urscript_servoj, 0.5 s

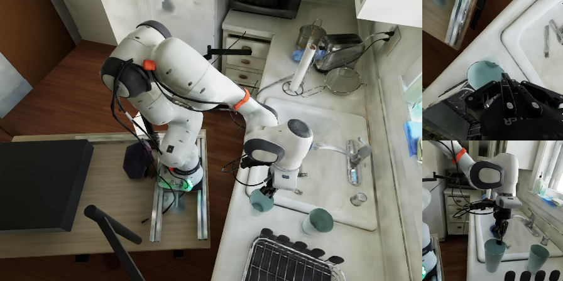R joints -20 -28 -7 -157 -18 131 45, 318 -193 172, -5 -18 -98, 84 52 -13, 4. Camera 87 -469 981, 2 54 -84, 100 -4 0
servoj([-0.3461, -0.4910, -0.1135, -2.7488, -0.3095, 2.2854, 0.7856])
rq_move(245)

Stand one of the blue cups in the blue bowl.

servoj([-0.0511, -0.4231, 0.0261, -2.7133, -0.2190, 2.3775, 0.6022])
rq_move(255)
